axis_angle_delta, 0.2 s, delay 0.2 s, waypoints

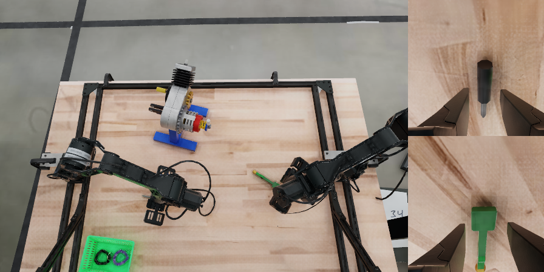R -47 -251 37, 17 26 -95, -83 55 0, 32. L -84 178 30, 7 34 -94, -98 20 0, 23. Camera -276 -16 1053, 38 2 -92, 0 -100 -3

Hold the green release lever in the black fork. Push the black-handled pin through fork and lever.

right position: 0.3 0.6 -1.8; rotation: 0.06 0.08 -0.99 0.8; gripper: 3.0
left position: 0.2 0.6 -1.8; rotation: 0.90 -0.23 -0.36 0.7; gripper: 2.0
